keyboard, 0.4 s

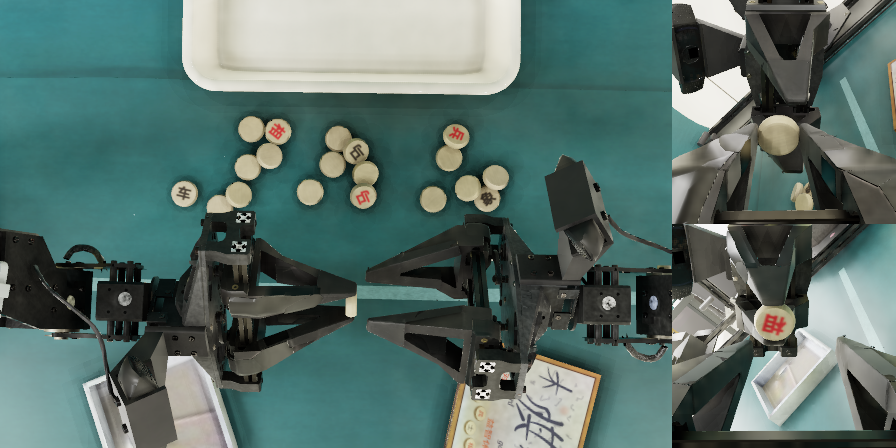R 33 730 -17, -100 2 3, 4 70 71, 45. L -4 715 -22, 100 -2 -2, -1 71 -71, 22. Camera 863, -1 100 5, 100 1 0

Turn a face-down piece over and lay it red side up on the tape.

R> a1 s1 x1 L> x11
